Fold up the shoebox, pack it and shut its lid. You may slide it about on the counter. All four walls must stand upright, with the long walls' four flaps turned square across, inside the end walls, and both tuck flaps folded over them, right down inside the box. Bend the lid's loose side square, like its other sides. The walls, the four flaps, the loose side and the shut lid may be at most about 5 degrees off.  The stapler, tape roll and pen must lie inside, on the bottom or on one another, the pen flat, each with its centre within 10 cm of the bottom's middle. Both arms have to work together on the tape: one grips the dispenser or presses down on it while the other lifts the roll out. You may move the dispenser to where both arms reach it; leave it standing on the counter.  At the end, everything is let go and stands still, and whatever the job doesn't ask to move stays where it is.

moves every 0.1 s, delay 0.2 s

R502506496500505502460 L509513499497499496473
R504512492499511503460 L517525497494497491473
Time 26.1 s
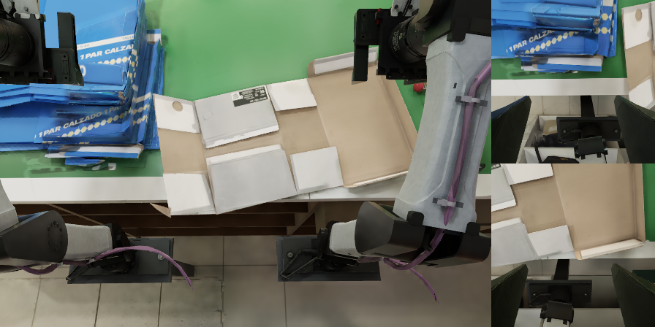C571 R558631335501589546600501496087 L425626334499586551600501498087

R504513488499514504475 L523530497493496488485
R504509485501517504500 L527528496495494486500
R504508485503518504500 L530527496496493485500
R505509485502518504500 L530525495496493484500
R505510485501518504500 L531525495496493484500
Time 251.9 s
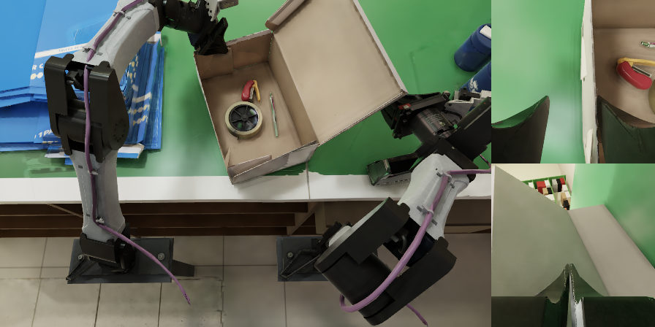C571 R568654345473533590507594467000 L493672387578558524529499404048

L501505501
L501505500
L501505500
L501505500
L501505500
L501503500
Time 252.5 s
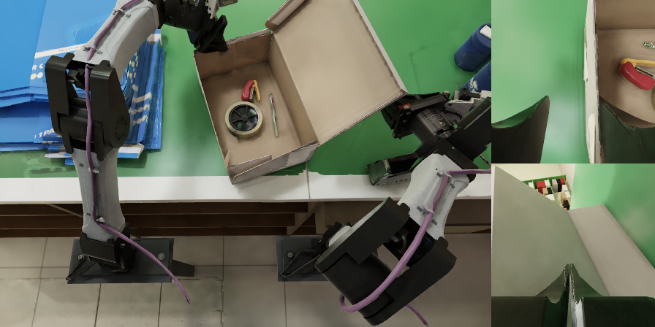C571 R568654345473533590507594467000 L493672388578558523529499404048

hold
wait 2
L502500496
L503500491
L503485490
L501470489
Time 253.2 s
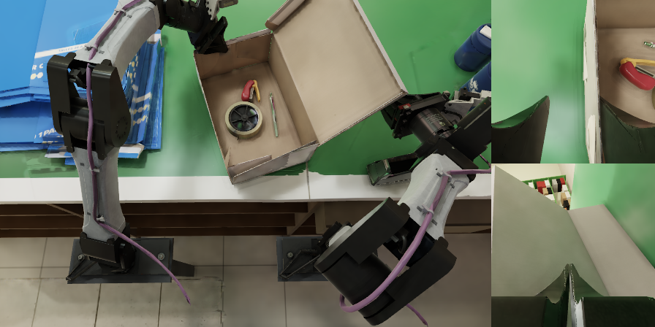C571 R568654345473533590507594467000 L493673388578558523529499404048

L501466493
L503450500506499499500
L502446498505499500500
L502453498505499500500
L502465501506499499500
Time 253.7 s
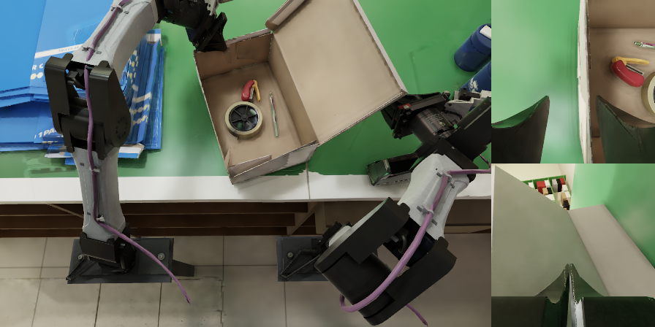C571 R568654345473533590507594467000 L492668386578560520529495404048

L501482496
R495495498 L491482484501499500536
R491490496499501500500 L482479473501499500536
R488484495 L475476463502500500520
R491484497 L479475472504500500500
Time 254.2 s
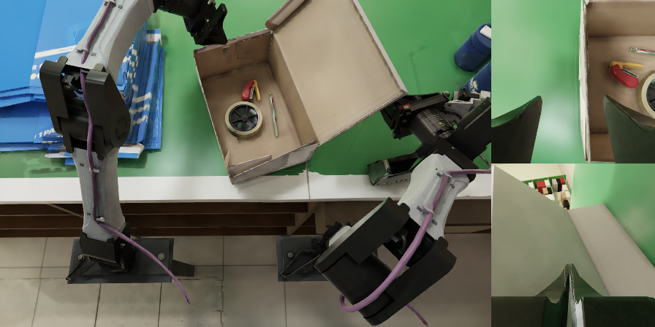C571 R568654344472534590506594466000 L492662385578559522529497404073

R490483498500501498500 L478476472504500500500
R487481498498500498500 L477482467
R483477497498500497500 L473484461
R489480499501500496500 L480484470
R489482498501500496500 L480482470503501499500
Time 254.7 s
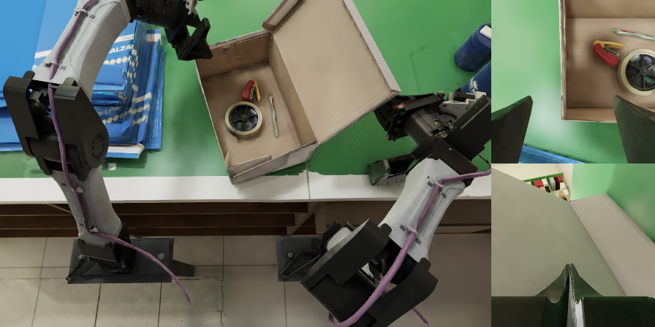C571 R563650342472537588505593463000 L483657374577560523530497405084

R485485497499500498500 L479485465
R481482496498500497500 L473486460
R487483498 L481486470503501500500
R488485498500501497500 L482485470503502500500
R485488497 L480488465
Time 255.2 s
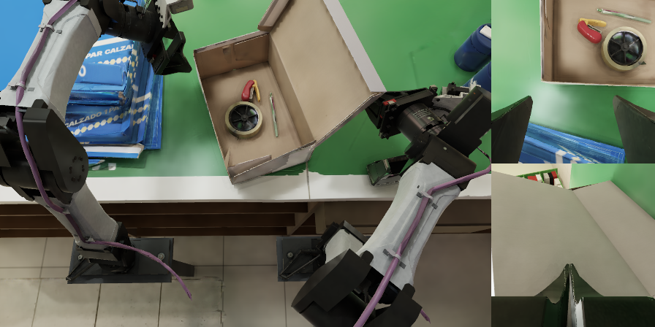C571 R556644340471540587508592461000 L473652364577559523531497405084

R480487495499500499500 L474489461
R486488496 L481488471504502499500
R491490498499501498500 L486488474504502499500
R494493499 L488492474503502499500
R494493499 L487494473
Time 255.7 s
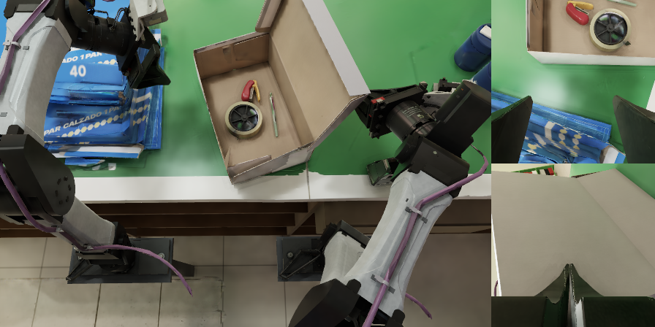C571 R550641338470542586510591460000 L464648354577559523531497405084

R495493499 L489493476
R496494499 L492494479
R496494499 L494495481
R496494499 L495497482
R496495499 L496497483
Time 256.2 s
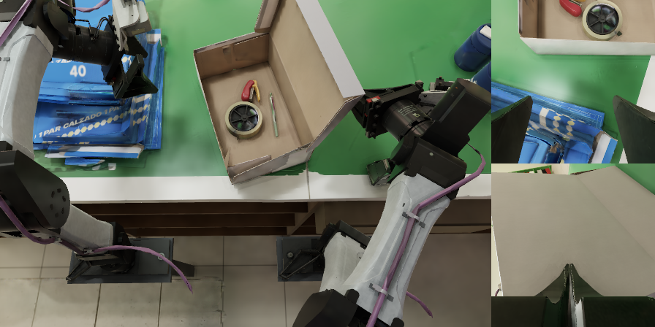C571 R548640338470543585511590459000 L459646348577559524531498405084

R497495499 L497497483
R498495499 L497496483
R498496499 L497497483
R498496499 L499498485
R498496500 L500498487
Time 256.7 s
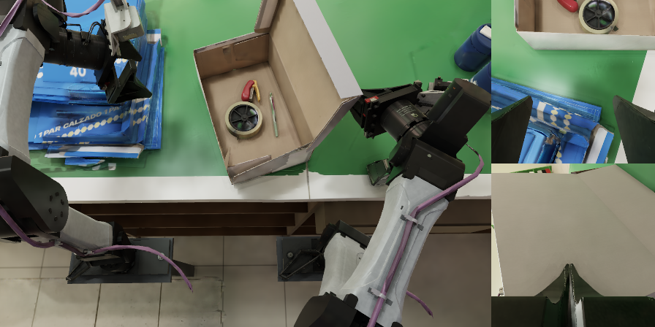C571 R547640338470543585511590459000 L456645345578559524530499405084

R499496500 L502499488
R500497500 L502499489
L502499489
L502499489
L501498492
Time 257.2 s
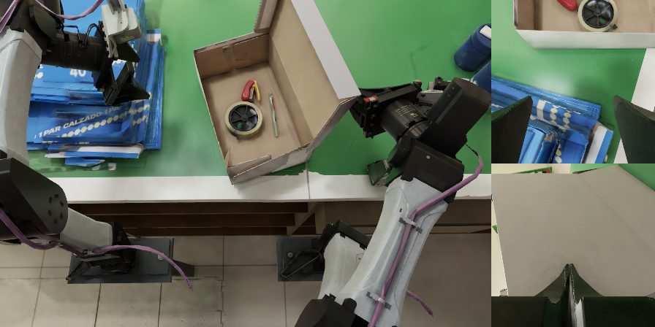C571 R547639338471542586511591459000 L456645344578558524530499405084

L501499495
L500501497
L500502499
hold
hold
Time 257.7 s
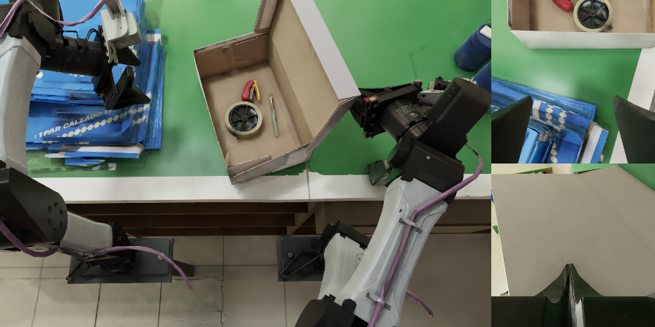C571 R547638338471542586511591459000 L456645342578558524530499404084

hold
L513501494499500501460
L527503487499499501460
L537504483499498501477
L528503485497497501500
L526505485494495501500
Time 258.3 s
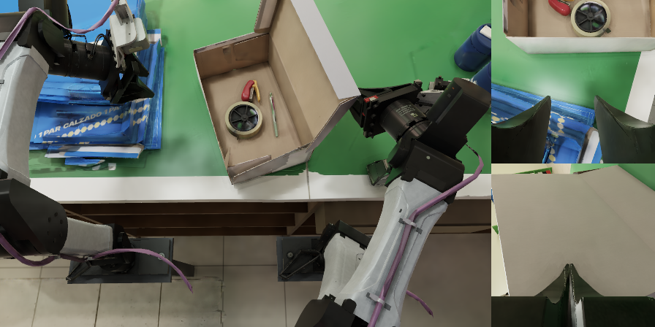C571 R547638338471542586511591459000 L461645340578557524528502404044

L529508487495495501500
L536509483495495502500
L525506487494494502500
L524506487494493502500
L528508489495493502500
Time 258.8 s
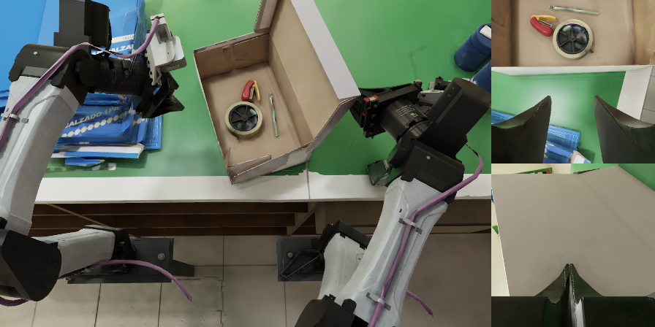C571 R547638338471542586511591459000 L475646333579557523527503404044

L535509484496494502500
L524507489496493502500
L523507490496492502500
L528507491497492502500
L535507486497493503500
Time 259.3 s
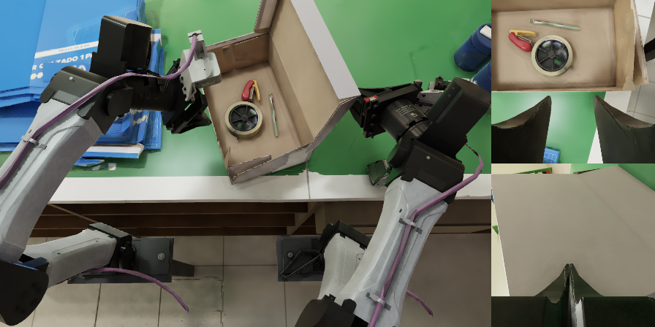C571 R547638338471542586511591459000 L488648327578558523528501404044

L523506491497492503500
L523506493498491502500
L528507493499491502500
L536507488498492502500
L524507494498492502500
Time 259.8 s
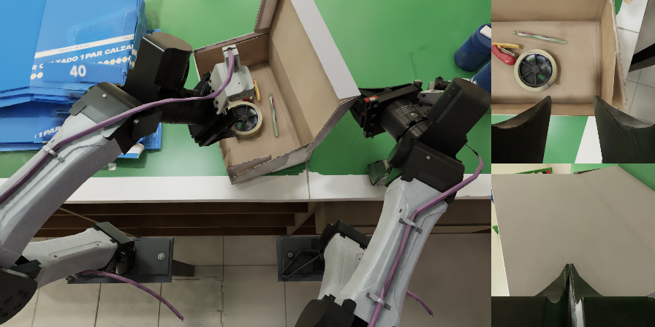C571 R547638338471542586511591459000 L500650321577559523529500404044

L525512497497491503500
L531515497498491503500
L533516495498493503500
L531520500498492503500
L530522504500492502500
